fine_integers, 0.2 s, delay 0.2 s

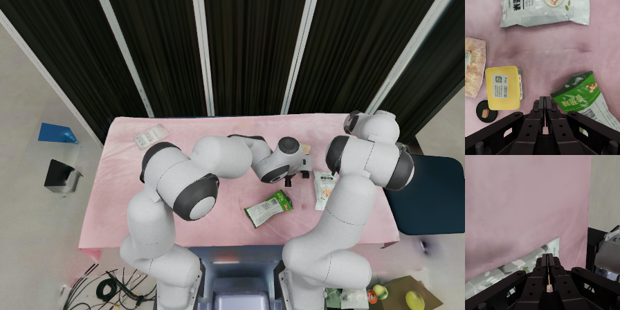R 391 -501 92, -61 27 -75, -77 4 64, 1. L 379 -201 139, 12 -16 -98, -99 6 -13, 1. Camera -148 16 1190, 52 2 -85, 3 -100 -1
39131,-50072,9170,17645,-20219,-9298,142,37919,-20100,13908,21158,-22676,3184,122

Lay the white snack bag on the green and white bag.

39129,-50098,9191,17646,-20209,-9286,5,39046,-26178,11021,21201,-22519,3686,23
